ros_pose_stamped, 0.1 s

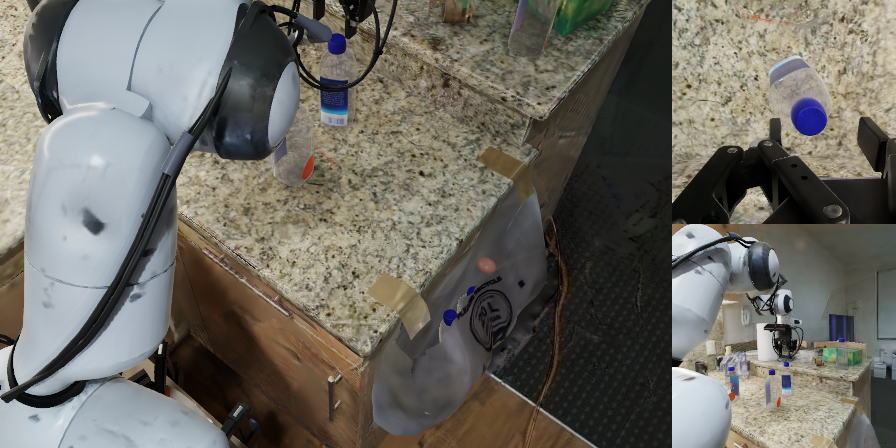R 659 268 214, 0 3 -100, -2 100 3, 60. Camera -9 -287 882, 45 37 -81, 64 -77 0
pose: {position: {x: 0.6590, y: 0.2680, z: 0.2137}, orientation: {x: -0.009, y: 1.000, z: 0.013, w: 0.001}}
gripper: {position: 0.0598}

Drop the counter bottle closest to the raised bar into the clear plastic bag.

pose: {position: {x: 0.6615, y: 0.2648, z: 0.2139}, orientation: {x: 0.000, y: 1.000, z: -0.002, w: -0.003}}
gripper: {position: 0.0601}
